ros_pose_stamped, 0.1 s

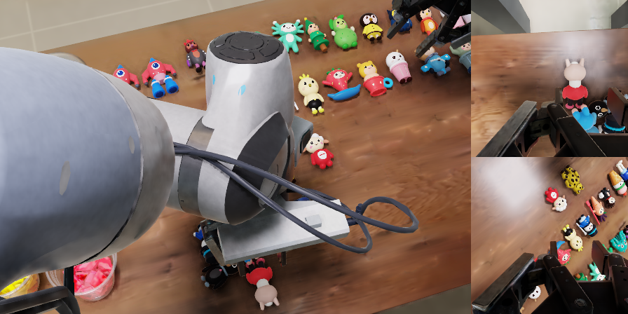R 441 -334 212, 2 46 -89, 59 71 38, 44. L 242 -68 83, -27 1 -96, 4 100 0, 52. Camera -20 44 864, 47 -14 -87, -28 -96 0
right_pose: {position: {x: 0.4409, y: -0.3344, z: 0.2119}, orientation: {x: -0.305, y: -0.923, z: -0.227, w: 0.064}}
right_gripper: {position: 0.0437}
left_pose: {position: {x: 0.2418, y: -0.0684, z: 0.0834}, orientation: {x: -0.018, y: -0.991, z: -0.002, w: 0.135}}
left_gripper: {position: 0.0517}

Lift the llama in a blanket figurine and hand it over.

right_pose: {position: {x: 0.4406, y: -0.3344, z: 0.2119}, orientation: {x: -0.305, y: -0.923, z: -0.227, w: 0.064}}
right_gripper: {position: 0.0436}
left_pose: {position: {x: 0.2218, y: -0.0675, z: 0.0517}, orientation: {x: -0.014, y: -0.991, z: -0.005, w: 0.131}}
left_gripper: {position: 0.0520}
